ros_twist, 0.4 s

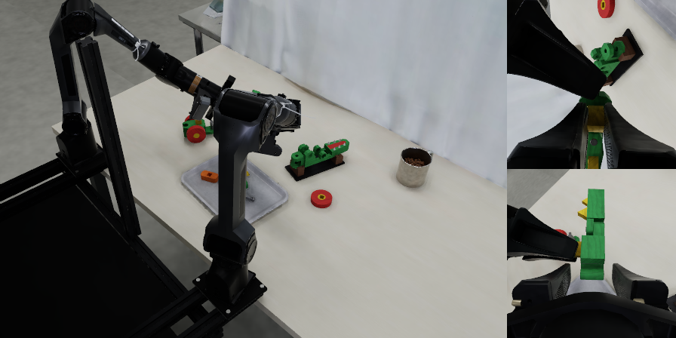R 328 -41 154, 25 73 -63, 71 -59 -39, 51. L 327 3 168, 48 -75 -46, -14 45 -88, 13. Camera -424 -796 967, 52 52 -68, 71 -70 0

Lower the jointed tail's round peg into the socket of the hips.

right_twist: {linear: {x: -0.013, y: -0.018, z: 0.007}, angular: {x: -0.03, y: 0.00, z: 0.02}}
right_gripper: {position: 0.057}
left_twist: {linear: {x: 0.002, y: 0.002, z: -0.004}, angular: {x: 0.00, y: 0.00, z: 0.00}}
left_gripper: {position: 0.000}
